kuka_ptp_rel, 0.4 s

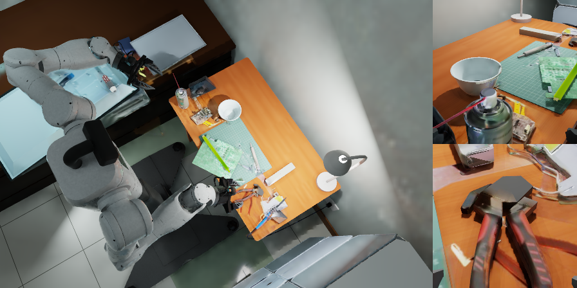R joints -115 -85 86 -119 27 40 -37, 374 -252 38, 68 -25 -68, -35 -94 0, 70. L joints 158 -22 -127 -96 -59 -23 -56, 309 332 184, 55 -78 -31, -82 -58 0, 69. Camera 193 -372 1393, 15 26 -95, 86 -51 0

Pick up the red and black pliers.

R: PTP_REL {A1 1.47, A2 1.23, A3 0.28, A4 2.96, A5 0.56, A6 -1.31, A7 1.30}
R: GRIP(70.1)
L: PTP_REL {A1 -0.04, A2 -0.01, A3 -0.02, A4 -0.02, A5 -0.01, A6 0.07, A7 -0.02}
L: GRIP(68.9)
